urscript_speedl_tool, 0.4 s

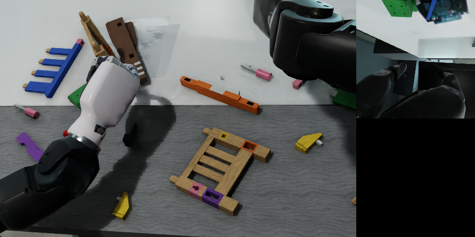R 92 512 577, 60 56 57, -75 13 65, 31, tips 3 87 173, 5 141 185, -7 91 119, -28 92 121, -46 95 119. L -234 597 601, -27 37 89, 86 -33 40, 18, tips 14 107 163, 16 150 169, 22 103 108, 41 105 108, 58 110 105. Camera 720, -15 77 62, 98 19 0

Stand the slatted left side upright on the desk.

speedl(in_tool([0.000, 0.000, 0.000, 0.00, 0.00, 0.00]), a=5) # right
rq_move(161) # right
set_thumb([0.000, 0.000, 0.000]) # right
set_index([0.000, 0.000, 0.000]) # right
set_middle([0.000, 0.000, 0.000]) # right
set_ring([0.000, 0.000, 0.000]) # right
set_little([0.000, 0.000, 0.000]) # right
speedl(in_tool([-0.046, -0.033, 0.023, 0.15, 0.29, 0.22]), a=5) # left
rq_move(255) # left
set_thumb([0.000, 0.000, 0.000]) # left
set_index([0.000, 0.000, 0.000]) # left
set_middle([0.000, 0.000, 0.000]) # left
set_ring([0.000, 0.000, 0.000]) # left
set_little([0.000, 0.000, 0.000]) # left
